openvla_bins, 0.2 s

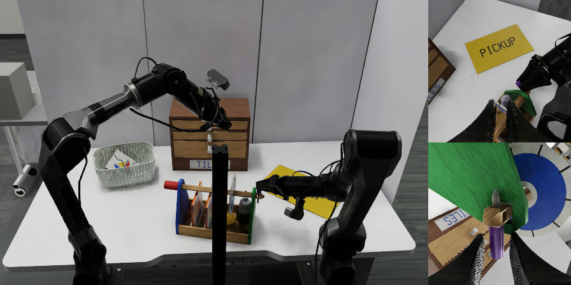R 141 128 1123, -80 6 59, -59 -26 -77, 24. L 30 -50 1009, 59 43 68, 46 51 -73, 9. Camera 870, 0 -84 -54

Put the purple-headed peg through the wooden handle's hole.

136 127 123 127 129 129 60 122 109 124 134 124 118 22
